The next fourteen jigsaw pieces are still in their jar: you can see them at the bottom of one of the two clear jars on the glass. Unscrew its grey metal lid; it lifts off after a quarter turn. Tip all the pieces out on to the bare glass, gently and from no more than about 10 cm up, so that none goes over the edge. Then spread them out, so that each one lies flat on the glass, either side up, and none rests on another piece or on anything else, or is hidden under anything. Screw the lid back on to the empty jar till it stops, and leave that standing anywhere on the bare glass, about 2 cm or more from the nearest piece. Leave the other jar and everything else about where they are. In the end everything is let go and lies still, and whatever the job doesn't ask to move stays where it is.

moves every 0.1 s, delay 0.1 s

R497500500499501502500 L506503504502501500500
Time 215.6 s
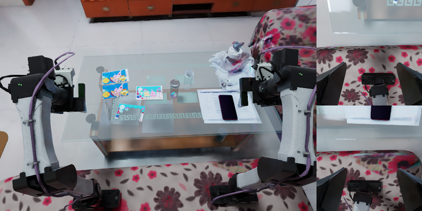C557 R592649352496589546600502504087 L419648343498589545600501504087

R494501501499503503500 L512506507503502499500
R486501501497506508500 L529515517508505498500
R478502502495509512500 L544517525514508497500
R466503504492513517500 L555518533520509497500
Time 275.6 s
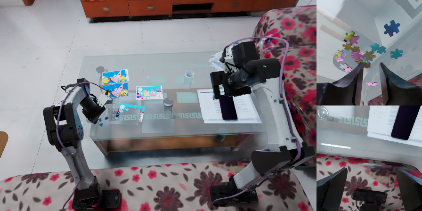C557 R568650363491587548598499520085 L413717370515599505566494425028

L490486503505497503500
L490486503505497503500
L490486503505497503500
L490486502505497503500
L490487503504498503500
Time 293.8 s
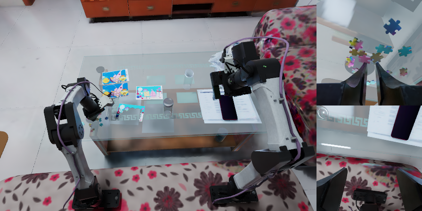C557 R568650363491587548598499520085 L412717373515599506545499411012

L498507498500499500495
L499507497500499500495
L500507497499500500495
L500507499
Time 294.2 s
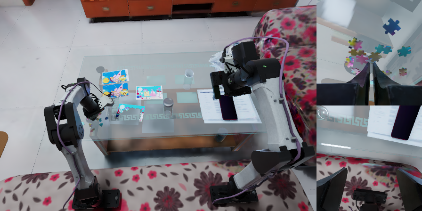C557 R568650363491587548598499520085 L412717372516599505545498411001

L499507500
L498507500
L498507500
L498500500500500501507
L498493500500500500507
L498484501500500500512
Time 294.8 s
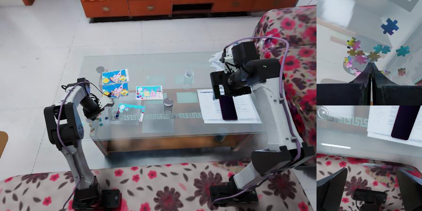C557 R568650363491587548598499520085 L412717373515599506545498411003

L498476501500500500509
L499477501500493500506
L499481501500486500500
L501485499500472500500
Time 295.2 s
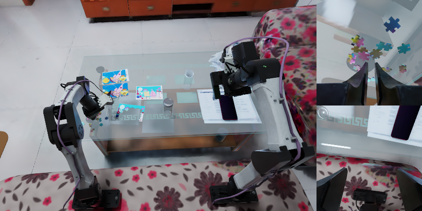C557 R568650363491587548598499520085 L412715373515599506548498412012

L500486499500461501500
L499485502501453502500
L497486504502449503500
L497485506503447503506
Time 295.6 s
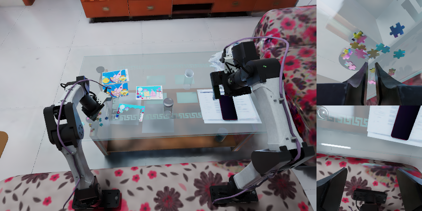C557 R568650363491587548598499520085 L413715372513599507577495436012

L496486507504446503506
L496486507504446504505
L496486506504445504500
L497485506504445504500
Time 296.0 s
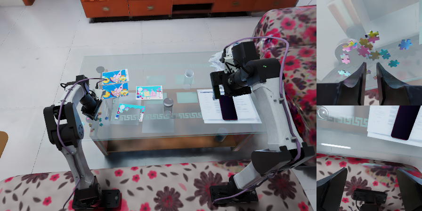C557 R568650363491587548598499520085 L413715372507599510598495480018

L496485506504445504500
L496484506504445504500
L495484507504445505500
L495484507504445505506
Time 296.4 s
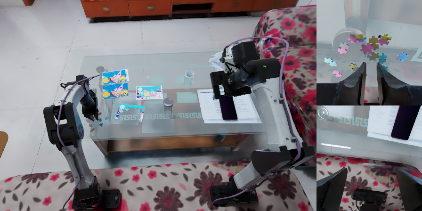C557 R568650363491587548598499520085 L414715372499600509595498530018

L494484507504445505506
L494485507504446505506
L494487506503447505500
L494491504503460505500
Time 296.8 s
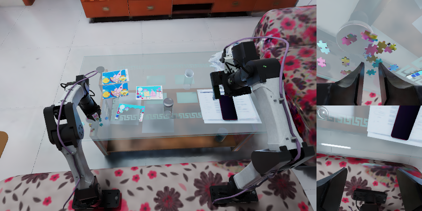C557 R568650363491587548598499520085 L415715373492599508570500571026

L494494502502474504500
L494494501502485504500
L494494500501492504500
L494494500501495504500
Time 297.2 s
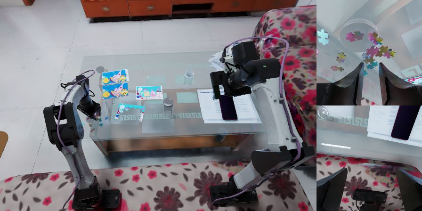C557 R568650363491587548598499520085 L415716374490599507555500584026

L494493500501496504500
L494493500501497503500
L494493500501497503500
L495493500501498503500
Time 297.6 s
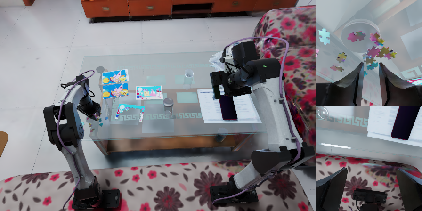C557 R568650363491587548598499520085 L414716374489599507553500585026

L496493500
L497493501
L498493501
L499493501
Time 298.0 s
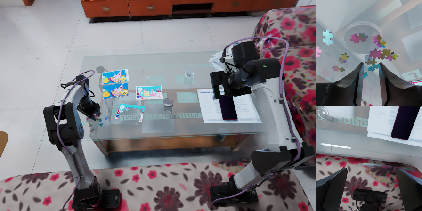C557 R568650363491587548598499520085 L413716374487599506552502585026

L500493501
L500493501
L500494501
L500494501
L500496501
hold
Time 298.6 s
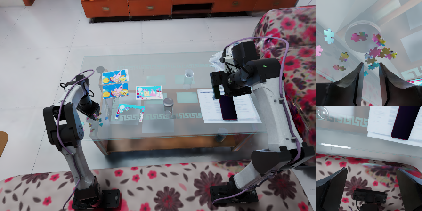C557 R568650363491587548598499520085 L413714374487599507552501585026

hold
hold
hold
hold
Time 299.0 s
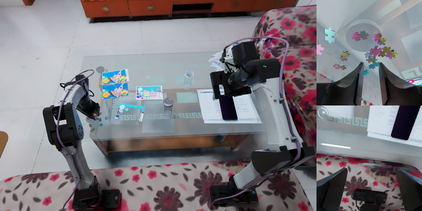C557 R568650363491587548598499520085 L413714374487599507552501585026

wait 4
L501505499
L502510497
L503515497
L502521497
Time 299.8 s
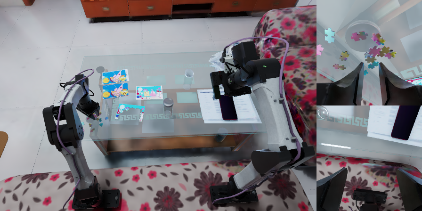C557 R568650363491587548598499520085 L413714374487599507552501585026

L502522498
L502521501
L501518502
L501516501
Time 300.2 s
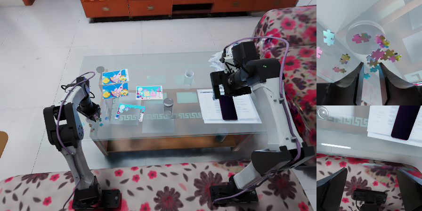C557 R568650363491587548598499520085 L413717373487599507552501585026

L502514500500500500495
L502514498499500499495
L502511498499500499495
L502509498499500499495
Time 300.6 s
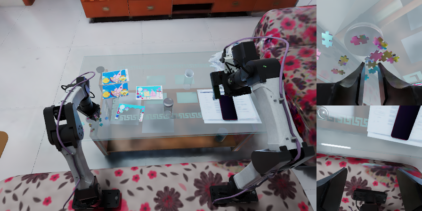C557 R568650363491587548598499520085 L413717373486599508552501585021

L502508498499500499495
L502509498499500499495
L502508499499500499495
L502508499500500499495
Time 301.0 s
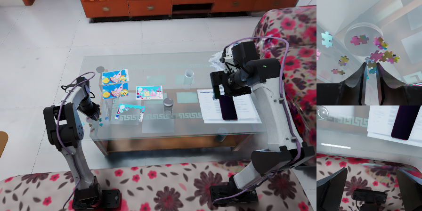C557 R568650363491587548598499520085 L413717373486599507552501585014

L502508499499500499495
L502508498499500499495
L502507498499500500495
L501507497499500500495
